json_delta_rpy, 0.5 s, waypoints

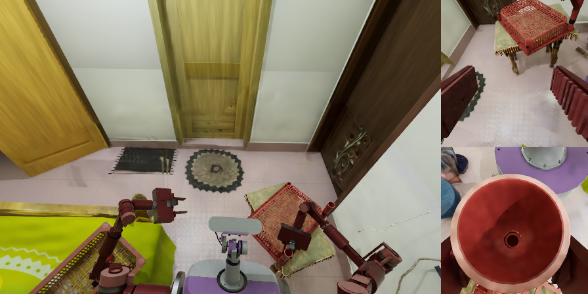R 310 -331 166, -56 21 -80, 33 94 1, 38. L 431 252 425, 35 -73 -59, -94 -28 -21, 62. Camera -83 31 1427, 69 4 -72, 7 -100 1

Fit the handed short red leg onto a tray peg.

{"right": {"position": {"x": 0.1, "y": -2.0, "z": -4.0}, "rotation": {"roll": 0.0, "pitch": -0.5, "yaw": -0.2}, "grip": 0.00}, "left": {"position": {"x": -0.2, "y": -0.2, "z": 0.0}, "rotation": {"roll": 0.2, "pitch": 0.2, "yaw": 0.5}}}
